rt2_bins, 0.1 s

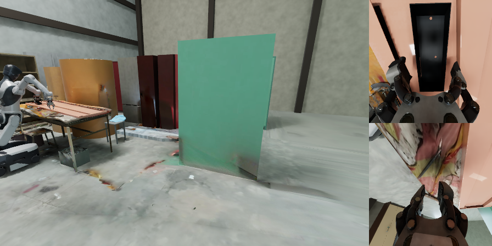R 218 -594 89, -5 -11 -99, 90 -44 1, 32. L 564 454 80, 11 42 -90, 97 -26 -1, 101. Camera -1482 -3700 657, 88 39 -28, 40 -92 0

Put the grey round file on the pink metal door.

0 126 129 126 131 125 116 188 128 125 137 128 128 128 40
